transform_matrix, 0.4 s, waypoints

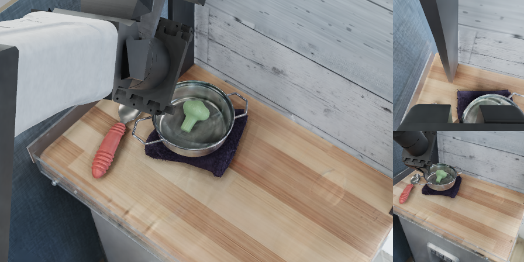R 321 140 49, 63 17 -76, 25 -97 0, 5. Camera 9 -160 588, 46 36 -81, 62 -79 0
matrix: 0.735 0.251 0.630 0.321 0.189 -0.968 0.165 0.140 0.652 -0.002 -0.758 0.049; gripper: 0.005

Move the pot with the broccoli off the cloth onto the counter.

matrix: 0.754 0.252 0.607 0.308 0.200 -0.968 0.153 0.092 0.626 0.006 -0.780 0.079; gripper: 0.000
